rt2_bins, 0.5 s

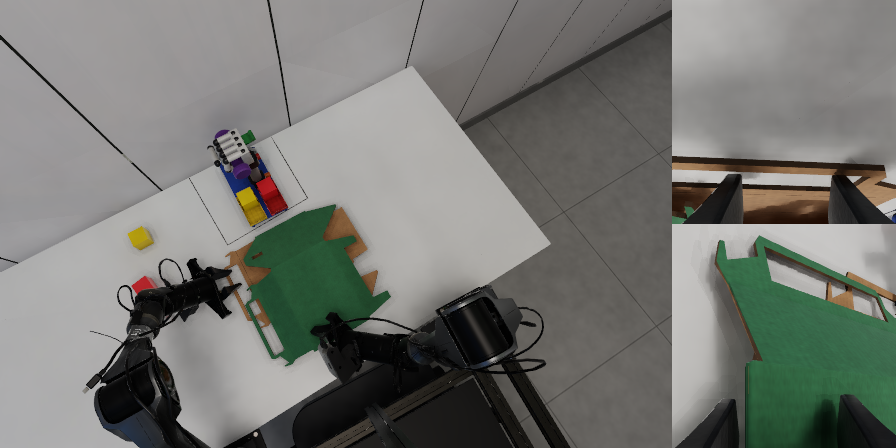R 137 28 51, 53 61 -59, 76 -3 65, 42. L 376 152 18, 7 -65 -76, 99 10 0, 36. Camera 79 19 1038, 27 -16 -95, -51 -86 0

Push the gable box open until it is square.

0 129 128 129 128 128 128 149 128 128 128 127 128 128 164
